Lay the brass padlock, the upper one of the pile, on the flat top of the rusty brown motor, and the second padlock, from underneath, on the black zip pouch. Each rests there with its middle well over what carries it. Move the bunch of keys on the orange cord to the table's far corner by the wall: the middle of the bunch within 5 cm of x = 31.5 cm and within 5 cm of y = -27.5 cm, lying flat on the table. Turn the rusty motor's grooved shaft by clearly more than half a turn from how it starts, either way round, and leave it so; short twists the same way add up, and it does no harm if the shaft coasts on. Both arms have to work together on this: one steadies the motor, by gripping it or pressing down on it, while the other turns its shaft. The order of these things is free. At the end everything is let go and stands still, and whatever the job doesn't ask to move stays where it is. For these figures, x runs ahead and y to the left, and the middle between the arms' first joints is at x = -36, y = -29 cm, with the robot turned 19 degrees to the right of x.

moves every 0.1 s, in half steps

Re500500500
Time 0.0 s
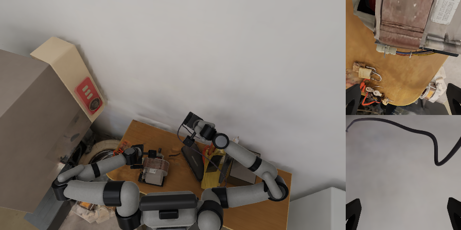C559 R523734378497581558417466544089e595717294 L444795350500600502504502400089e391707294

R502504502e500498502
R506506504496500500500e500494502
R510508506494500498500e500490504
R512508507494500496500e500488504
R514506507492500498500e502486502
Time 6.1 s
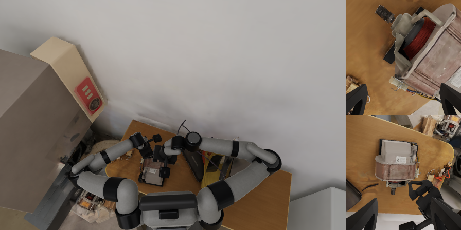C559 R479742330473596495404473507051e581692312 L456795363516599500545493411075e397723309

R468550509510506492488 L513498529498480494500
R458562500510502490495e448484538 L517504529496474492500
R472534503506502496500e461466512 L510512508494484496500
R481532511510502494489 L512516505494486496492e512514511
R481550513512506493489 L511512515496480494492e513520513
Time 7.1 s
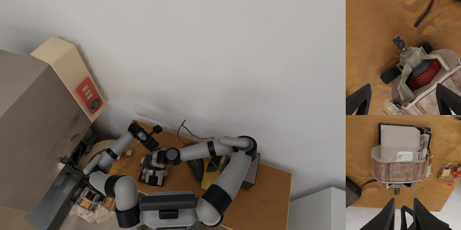C559 R469769332487599511401486509019e562689324 L463796372526597504570484430067e403740314

R486544503506502494500 L506514510496484496500
R486542503506502496490e455500520 L509510512498484494492
R486558507510504492490e443504525 L509516514496480492491e502490504
R486574505513504489495 L511524515494476492500e496454510
R482540503508502496500 L500512510498486498500
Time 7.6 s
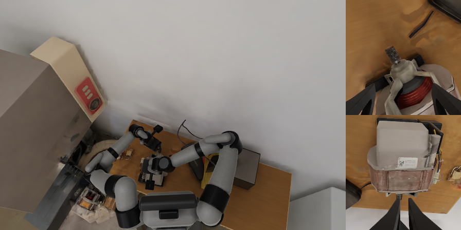C559 R466782332493598518401491510008e549692331 L468801373532595504578476442058e405738315

R486544501504502496500 L489504522502482498500
R490560508506504494500 L497516520500476494500e498438510
R490566502506502494500 L497524514496476496500e503440512
R490558498504500496491 L493518520498474496492
R492552504504502498491 L497514526500474492492
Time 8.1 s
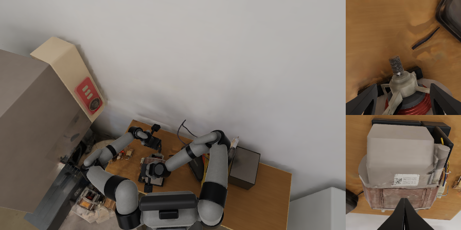C559 R464796333498597522401495511000e540699335 L469804377536593510586471458052e405728317

R496550504 L497520514498478494500
R496530500 L496518506498486498500e508474508
R496518502 L496520506498486498500e508478506
R498516506 L499512518502482494500
R502518506 L499518512500482494500
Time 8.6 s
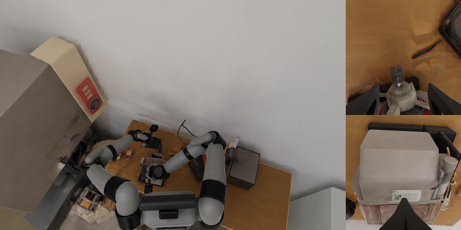C559 R463802333498597522401495511000e537704337 L470809379539591514589466470050e406725318

R502516504 L496520504498484498500e508490504
R500510504 L492522500496488498500e510482508
R500506504 L494512508498492498494
R500504506 L497500520502490496494
R502504506 L500506510502490498500
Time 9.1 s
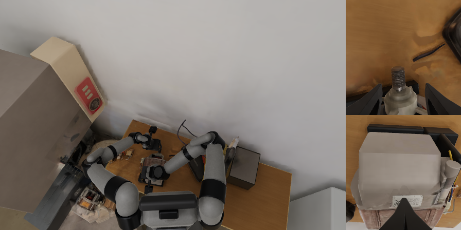C559 R463804333498597522401495511000e536705337 L470813378540590515590463478044e407724319

R502502506 L496512506500490498500e514478509
R502502504 L496514502498490498500e516472511
R500502504 L494504508
L499490520
L497494512
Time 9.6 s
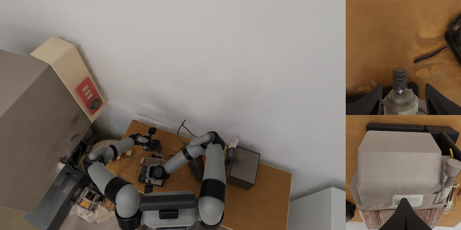C559 R463804333498597523401495512000e536705337 L470815377540590516591463482044e409721320

L496500508
L496500508
L496500508
L498498506
L498498504
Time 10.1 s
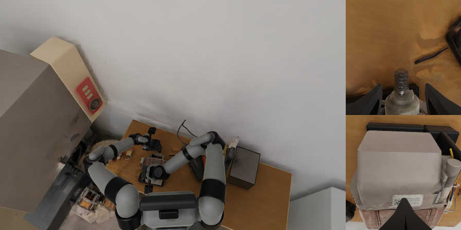C559 R463804333498597523401495512000e536705337 L469815378540590516591462483044e409721320

hold
hold
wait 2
R502502502 L502504500
R502502500500496500500 L506508500
R502502500 L506510498
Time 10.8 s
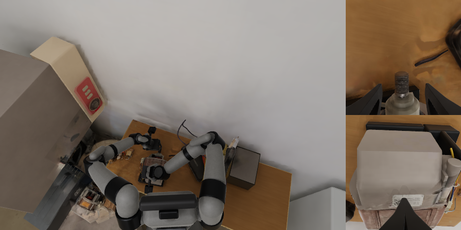C559 R463804334497597523401495512000e536706337 L469815379540590517591463483044e410721321

L508510496e519482513
R502504500 L506514494e521478513
R502504500 L508508498500500502500
L510498506
L506504500
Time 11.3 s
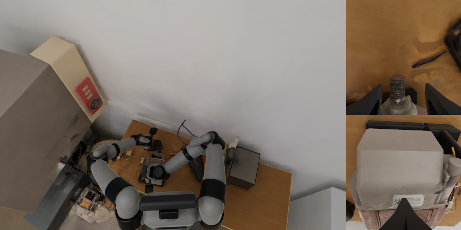C559 R463805334497597524401495512000e536706337 L471817379541590517591462484044e413719322

R502504498 L502512498e516490509
R502504498 L504514496e518490511
L506506496
L506506498500500500493
R500502500 L502510498500498500493
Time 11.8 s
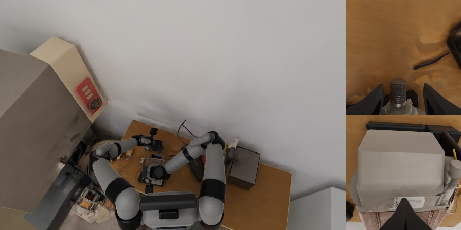C559 R463805334497597523401495511000e536706337 L472819379540590518591463484039e415718324

R500504500 L502514496
L502512494e512496507
R502502500 L502516492e514496507
L502514494
R502504500 L500512498
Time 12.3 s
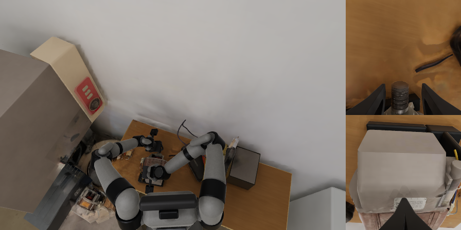C559 R464806334497597523401495511000e536706337 L472821379540590518592463485037e417718325

L502510496
L500510496498500500495
R500502500 L500516494498500500495
L500518492
R500504500 L504512492498502500494
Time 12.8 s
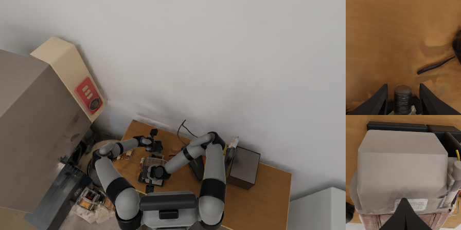C559 R464806334497597523401495511000e536706337 L472823379540590518592462486031e417719325

R500506500 L502508492500502500494
R500508500 L500506494
R498506498 L502506492e508494502
R498504498 L502506490e508494504
R498504498 L500502496
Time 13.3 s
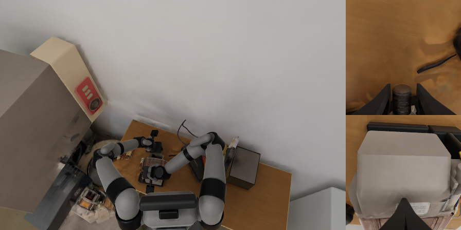C559 R464808334498597523401495511000e536707337 L472824378540590518591462485026e418719326

R498506498
R498506498
R500500500 L500500500
L500500500
R500498500
R502498498
hold
R500500498 L500502498500500500486
R500504500 L500500500500500500486
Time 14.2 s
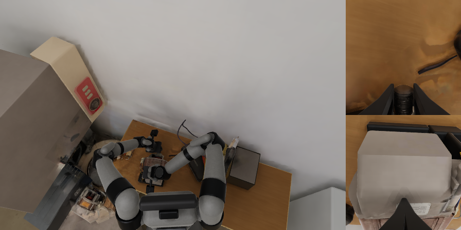C559 R464808334497597523401495511000e536707337 L472824379540590518592463485019e418718325

L504498500500500500493
L504498498500500500495
L504498498500500500495
L504498498500500498494
L504498500500500498504
hold
L502500498498500492500
L502500498497500486500
L504500496495502472500
L504500496492502462500
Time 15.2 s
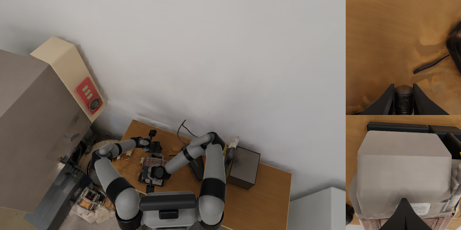C559 R464808334497597523401495511000e536707337 L472824379551584517586450486019e416719324

L504498496492502458500
L504500496492500460500
L504500496492500460500
L506498496492500458500e490540492
L506498496492502458500e494544494
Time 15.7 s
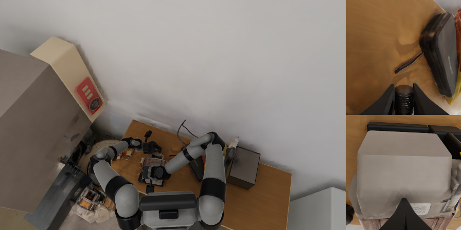C559 R464808334497597523401495511000e536707337 L473824379578562512563423490019e414726323

L504498494492500456500
L506498496492500458500
L506498494492502458500
L506496496492502458500
L506496496490500458500
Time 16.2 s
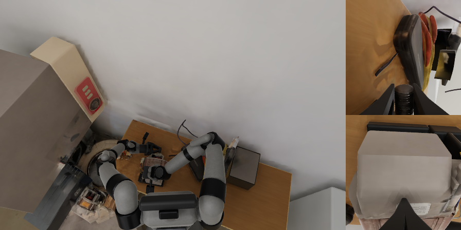C559 R464808334497597523401495511000e536707337 L473823379595530509531405494018e417737323

L506496496493500468500
L506498496495500476500
L506498496497502486534
L506498496498502494534
L502502496498500500523
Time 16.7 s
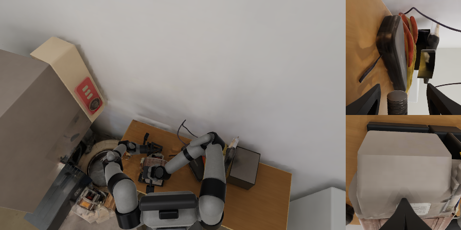C559 R464808334497597523401495511000e536707337 L475821379598515509516401496049e422742325

L492506496
L492508496500500508500
L494508494499502516500
L496502496503500528500
L502496500506502536500
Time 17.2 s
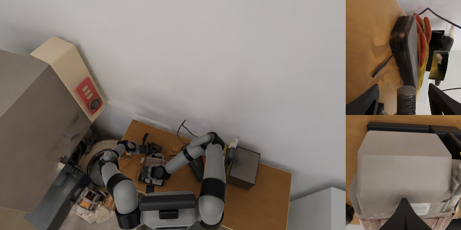C559 R464808334497597523401495511000e536707337 L473824379595530510531405496051e419738324

L500496500508502538500
L496498502508500540500
L498498498506500540500
L500496498506502540500
L500496500508502538500
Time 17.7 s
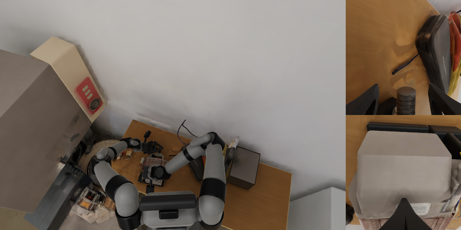C559 R464808334497597523401495511000e536707337 L472824379577562513563423491051e414727323

L502498498508502538500
L502498496506502538500
L504496496506502538500e500486502
L504496498506502538494e504488504
L508498494506502538494
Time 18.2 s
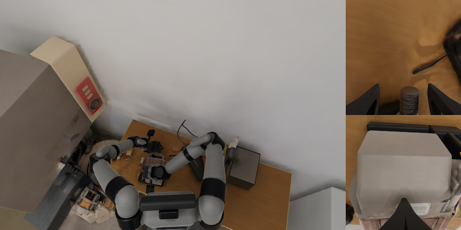C559 R464808334497597523401495511000e536707337 L470825380550585517587452487047e414722323

L506498498505502530485
L514496495503502518489
L508498494502502508474
L506500490500502502479
L502500494500502500490
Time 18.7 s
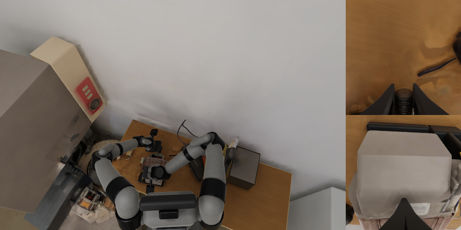C559 R464808334497597523401495511000e536707337 L472824380540590519591462486019e416721325

L502502494500502500495e508488504
L502502494498502494495e504490502
L502500494497502488495
L504502490493500472505
L504502490490502461500
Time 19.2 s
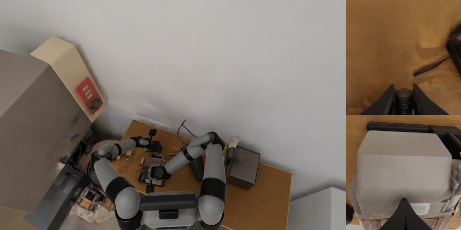C559 R464808334497597523401495511000e536707337 L472824380551584518586451485019e416721324

L504500490490502458500
L505502488490502458500
L504500490490500458500
L505500488490500458500
L507500488490502458500
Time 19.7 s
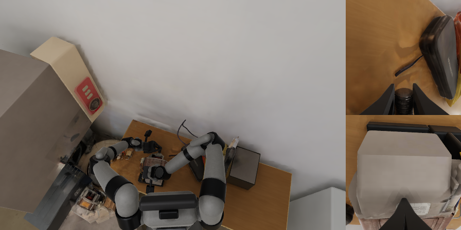C559 R464808334497597523401495511000e536707337 L473823380578561514563423489018e413727322

L507498488490502456500
L507500488490502458500
L509498488490502456500
L509498488490502456500
L509496488490502456500
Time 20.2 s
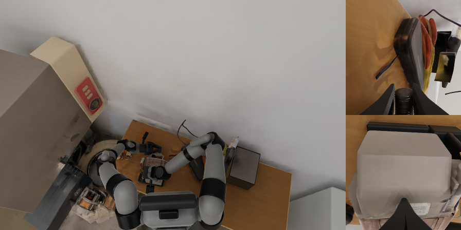C559 R464808334497597523401495511000e536707337 L473823380595530511531405494018e417737323

L509496488492504466500
L509496488493504476500
L508496490495502486534
L508496492496502492534
L504502496500502498522
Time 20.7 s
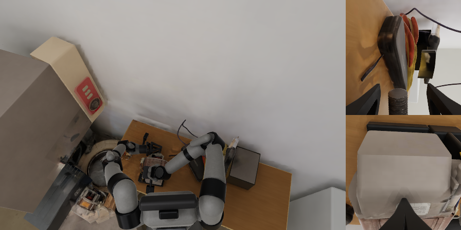C559 R464808334497597523401495511000e536707337 L474821379598516509516401496049e422741325

L498504496e496508496
L492506498500498508500
L492510494499500516500
L502502496505502526500
L508492504508502534500
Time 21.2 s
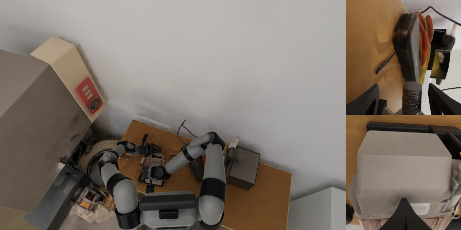C559 R464808334497597523401495511000e536707337 L473825378595531510531405497051e418739323

L506486508510502539500
L500492506510502539500
L502492504510502539500
L504492504510502539500
L506490506508502538500
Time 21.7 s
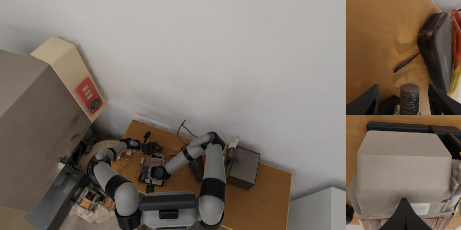C559 R464808334497597523401495511000e536707337 L472825378577562512563423491051e413728322

L506490506508500538500
L506490504510502539500
L508492502508502536500
L508492504508502538494
L514490505508504536494
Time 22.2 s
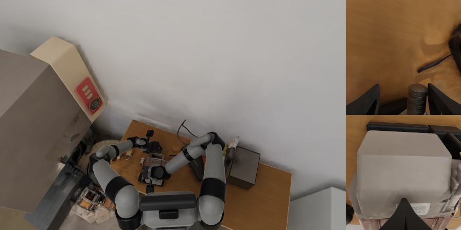C559 R464808334497597523401495511000e536707337 L469825379549586516587452488047e414722323

L520490503507504526485
L516492503507502518489
L514494499504502508474
L510494498502502500479
L504496498500502498490
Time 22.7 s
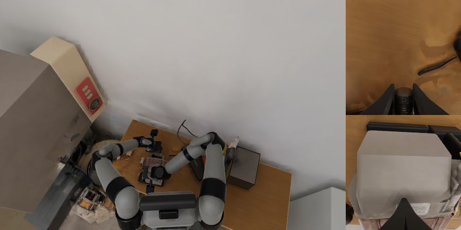C559 R464808334497597523401495511000e536707337 L472824379540590518591462486019e417721325

L500498500500502498495
L500498502502500498494
L502498500502500500494e504490502
L500498500500500500505e506490502
hold
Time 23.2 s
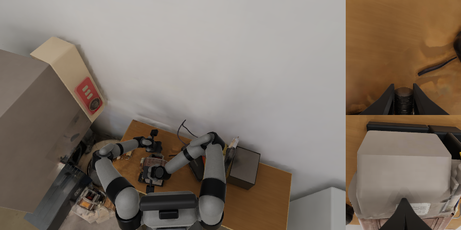C559 R464808334497597523401495511000e536707337 L472824379540590519591462486019e417720325

L504496498
L504496498
L504496498
L504496498
L504496498498502492500
L504496498497502486500
L506496498495502472500
L506498494492502464500
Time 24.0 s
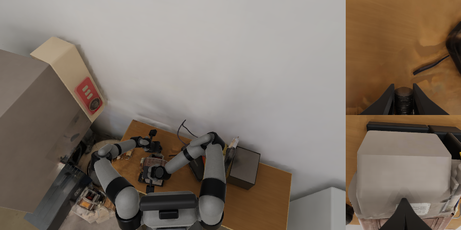C559 R464808334497597523401495511000e536707337 L472824379551584517586451485019e416721324

L506496494492500458500
L506498492492500458500
L506496494492500458500
L506498492490502458500
L506496492490502458500
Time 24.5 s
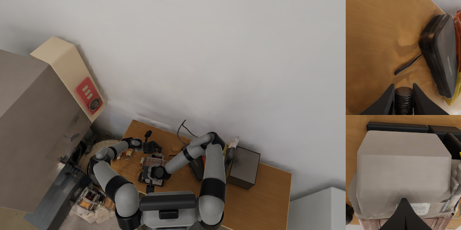C559 R464808334497597523401495511000e536707337 L473824379578561513562423490019e414727322

L506496492492502458500
L508496492492502458500
L508494494492502456500
L508494494492502456500
L508494494490502456500
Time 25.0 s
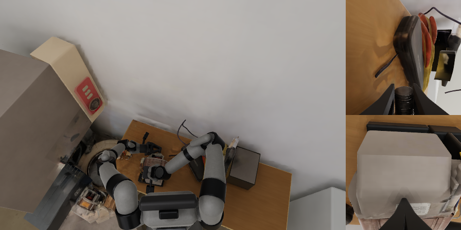C559 R464808334497597523401495511000e536707337 L473823379595530510530405494018e417737323

L508494494494502466500
L508494494495500476500e520528503
L508494496497500486534
L504494496498500492534
L502500502500500498522
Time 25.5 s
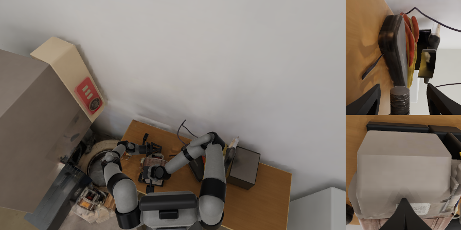C559 R464808334497597523401495511000e536707337 L474822378598516509516401497049e421742324

hold
L500502502502500508500
L498502500503500516500
L500498500507502528500
L506492506510502535500
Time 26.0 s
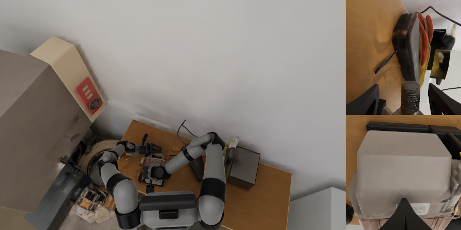C559 R464808334497597523401495511000e536707337 L473824378595531510532405497051e418738323

L506488510510502537500
L502492508510502539500
L502492506510502539500
L506490504508502538500
L506492504508500538500
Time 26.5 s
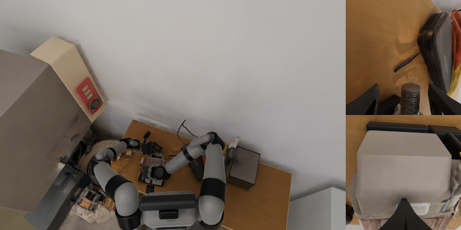C559 R464808334497597523401495511000e536707337 L472825378577562512563423491051e413728322

L508492506510502539500
L508492504510502539500
L510490504508502536500e502484504
L514490503508502536494e508488506
L512494501508502536494
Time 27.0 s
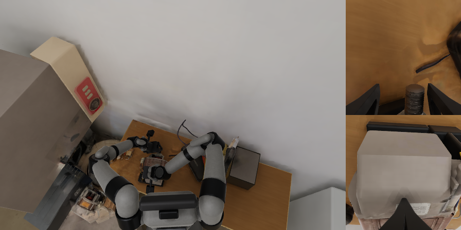C559 R464808334497597523401495511000e536707337 L470825379549585516587452488047e413723323

L514492503507502528485
L518490501505502518489
L516492501504502506474
L512494501502502500479
L506496500502502498490e512486507
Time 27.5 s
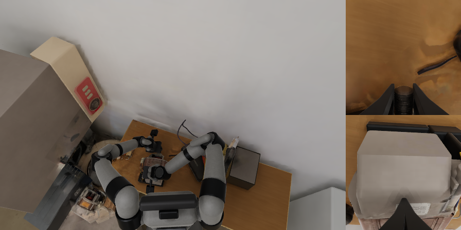C559 R464808334497597523401495511000e536707337 L472824379540590518591462485018e416722324

L502498502500500498495e512484507
L504496500498500492495
L504496500497500488495
L508496500495500472505
L506498496494502462500
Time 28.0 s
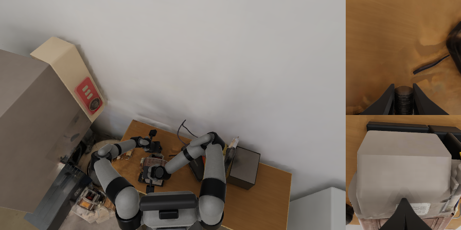C559 R464808334497597523401495511000e536707337 L472824379551584517586451486018e415721324

L506496496492500458500
L504498496492500460500
L506496496492500458500
L506496496492500456500
L506496496492502456500
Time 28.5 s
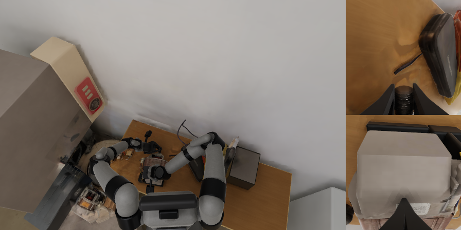C559 R464808334497597523401495511000e536707337 L473824379578561513562422490018e413727322

L508496496492502458500
L506496496492500460500
L506496494492500458500
L506494496492502456500
L508494496492502456500
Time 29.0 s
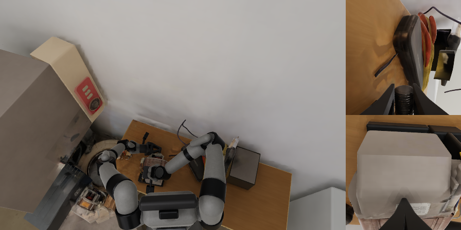C559 R464808334497597523401495511000e536707337 L473823379595530509530405495018e418737324

L510494496493500468500
L508494496495500476500
L506496496497502486534
L506494498498502492534
L504500500500500500522e496504498
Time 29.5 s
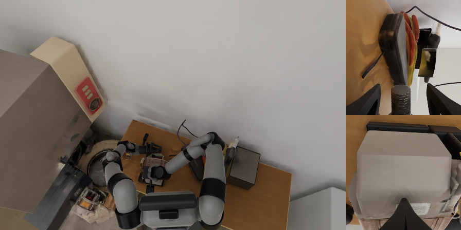C559 R464808334497597523401495511000e536707337 L474822379598516509516401497049e422742325

Le494504496
L496504498
L508502494
L510498498
L506498500
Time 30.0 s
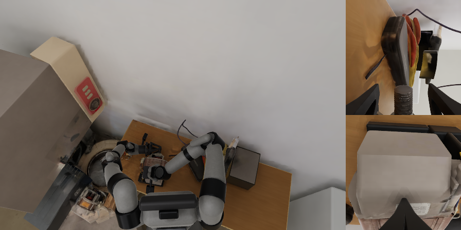C559 R464808334497597523401495511000e536707337 L473823379598517510518402497050e422742325

hold
hold
hold
hold
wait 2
R502490498 L490496506
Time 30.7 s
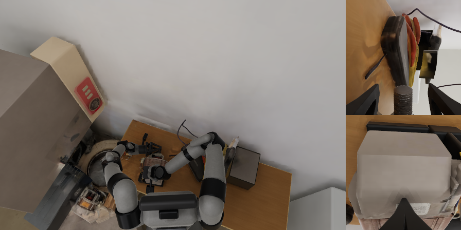C559 R464808334497597523401495511000e537707337 L473822379598517509517402497050e422742325

R502478498 L477496513
R500452498498500502500 L459486526502504506500
R500430500496500506500 L438482533503504514500
R506444504 L448478534505502512500
R514448503498504500500 L461474526507506514505
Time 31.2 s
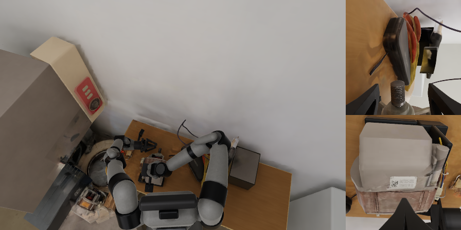C559 R463796334493597522401491510000e542699335 L465818383598522504522403494051e426738329

R516436497496502500500 L467474515505510520505
R512426499496500504500 L463470514507510522500
R520428505 L459470516509512522500
R524430499498504502500 L461474510507512522500
R520428497498502504500 L462480502507514522500e480466495
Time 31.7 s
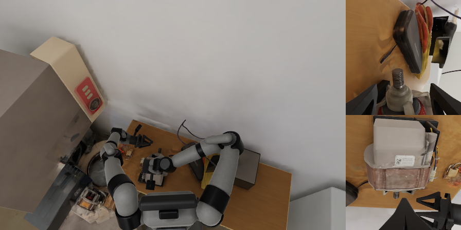C559 R466779333489598519401487509000e552690328 L458813384592539495538408487054e424730330

R522428499496502502500 L460482500507514522500e474468493
R522428501496502502500 L452488498507512524500
R520428501e536450450 L452488496509512522500
R522430497496502502500e532448445 L452488496509514522505
R518426499498502504500 L450490496509512522505
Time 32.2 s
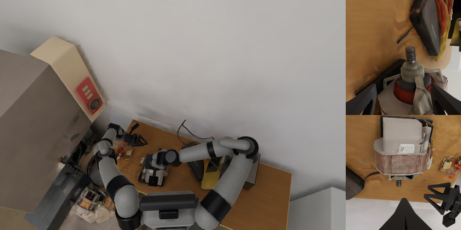C559 R470761333487598516402485510000e562680317 L448811382582556487552418477057e419723328

R518428501500502506500 L454488498509512522500
R526432497498502504500 L456490498509514522500
R532432497496502502500e531462427 L454494500509514522500
R532434499496502502500e525460423 L456494500509514522500
R538434506500502504500 L454498502509514522500
